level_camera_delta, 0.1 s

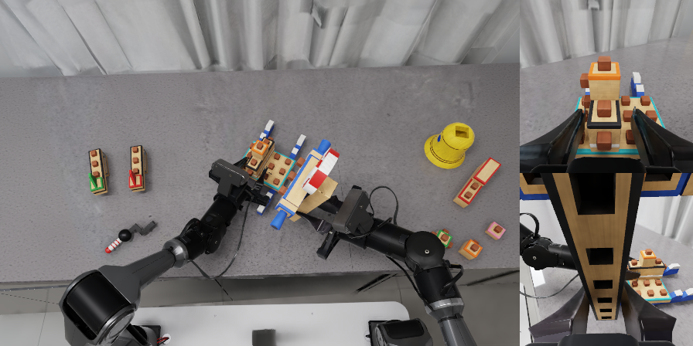R 80 693 246, -81 30 50, 53 0 85, 31. L -28 810 397, 47 28 84, 87 1 -49, 49. Camera 888, -2 91 42, 100 2 0

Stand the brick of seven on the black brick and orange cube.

R500500500500500500469 L499497501501500499457
